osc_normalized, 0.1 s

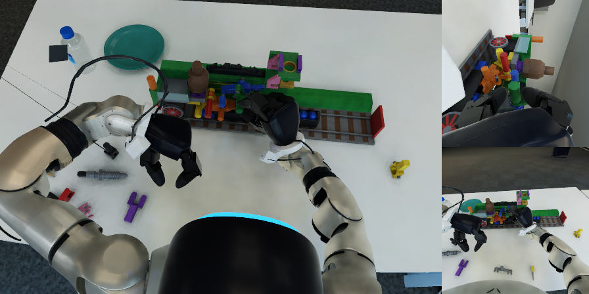R 384 16 124, 48 85 -21, 6 21 98, 23, tips -15 64 132, -15 94 129, -51 38 63. L 183 128 150, -54 1 -84, -1 -100 0, 20, tips 4 65 126, 5 93 131, 43 37 57. Camera -4 10 699, 44 6 -90, 14 -99 0

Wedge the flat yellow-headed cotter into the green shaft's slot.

[-0.034, -0.050, 0.019, 0.000, 0.000, 0.000, 0.38, 0.000, 0.000, 0.000, 0.000, 0.000, 0.000, 0.000, 0.000, 0.000, 0.000, 0.000, 0.000, 0.000, 0.000, 0.000, 0.45, 0.000, 0.000, 0.000, 0.000, 0.000, 0.000, 0.000, 0.000, 0.000]
